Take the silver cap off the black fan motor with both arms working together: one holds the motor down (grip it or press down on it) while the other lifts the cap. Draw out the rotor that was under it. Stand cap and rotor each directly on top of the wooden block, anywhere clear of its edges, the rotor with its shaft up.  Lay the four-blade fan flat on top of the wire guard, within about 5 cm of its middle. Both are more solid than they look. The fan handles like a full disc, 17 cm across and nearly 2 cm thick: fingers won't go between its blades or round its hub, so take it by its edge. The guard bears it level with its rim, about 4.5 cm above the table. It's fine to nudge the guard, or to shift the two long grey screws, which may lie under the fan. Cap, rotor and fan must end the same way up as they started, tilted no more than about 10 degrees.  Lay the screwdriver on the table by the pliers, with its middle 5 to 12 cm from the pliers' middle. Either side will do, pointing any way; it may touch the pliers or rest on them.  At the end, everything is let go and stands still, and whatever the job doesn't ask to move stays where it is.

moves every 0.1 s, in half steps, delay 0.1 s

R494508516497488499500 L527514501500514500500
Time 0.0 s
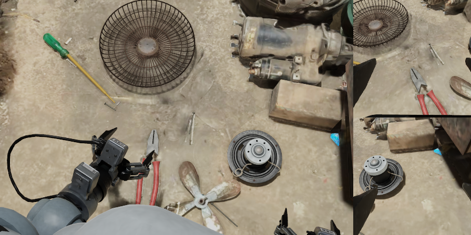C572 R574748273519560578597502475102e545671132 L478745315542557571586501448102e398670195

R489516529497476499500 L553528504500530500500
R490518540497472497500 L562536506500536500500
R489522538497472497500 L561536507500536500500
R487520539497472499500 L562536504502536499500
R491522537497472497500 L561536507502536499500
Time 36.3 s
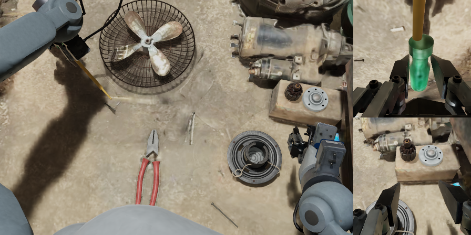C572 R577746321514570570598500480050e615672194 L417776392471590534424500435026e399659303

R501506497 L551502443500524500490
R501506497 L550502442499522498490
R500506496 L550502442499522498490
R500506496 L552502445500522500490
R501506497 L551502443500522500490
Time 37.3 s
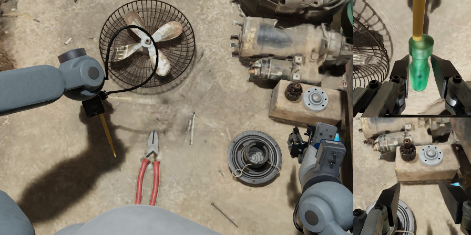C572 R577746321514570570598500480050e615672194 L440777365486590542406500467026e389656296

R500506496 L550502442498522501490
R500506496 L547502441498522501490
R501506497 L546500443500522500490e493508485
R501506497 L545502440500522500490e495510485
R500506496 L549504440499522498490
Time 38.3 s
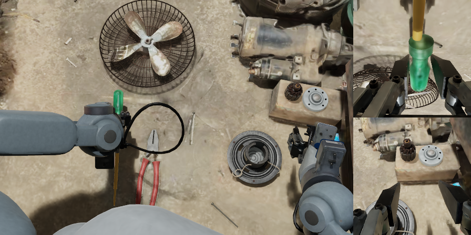C572 R577746321514570570598500480050e615672194 L463782338502590544400501502026e390661293

R501506497 L500572491
R501506497 L496572500
R500506496 L492556502
R500506496 L493540503
R501506497 L495520504501500502519
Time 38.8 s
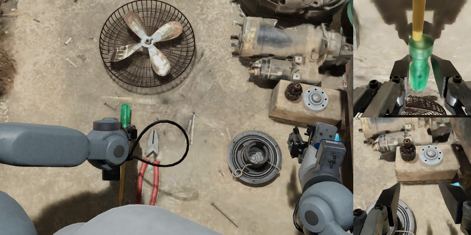C572 R577746321514570570598500480050e615672194 L464796337501590544400501502026e396668293

R501506497 L497508503500500500519
R500506496 L499502503500502500516
R500506496 L498500501500502500505
R501506497
R501506497
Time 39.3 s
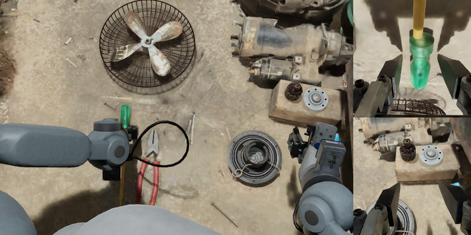C572 R577746321514570570598500480050e615672194 L463797337501590544400501502043e396668293

R500506496
R500506496 L498476501
R501506497 L496450502
R501506497 L488422503e461460492
R500506496 L486410502e453450489
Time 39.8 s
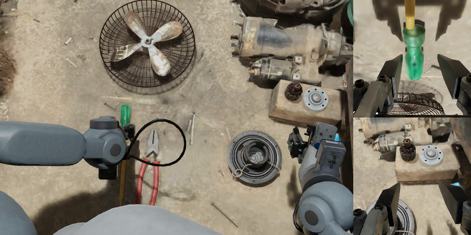C572 R577746321514570570598500480050e615672194 L461789337501590544400500503043e392663292

R500506496 L478406501
R501506497 L479406499
R501506497 L492442502
R500506496 L505478502
R500506496 L505498497
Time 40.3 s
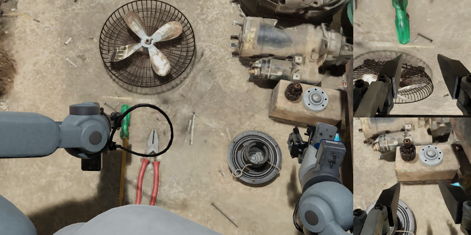C572 R577746321514570570598500480050e615672194 L457772338502590544400500503043e383653291

R501506497
R501506497
R500506496
R500506496
R501506497
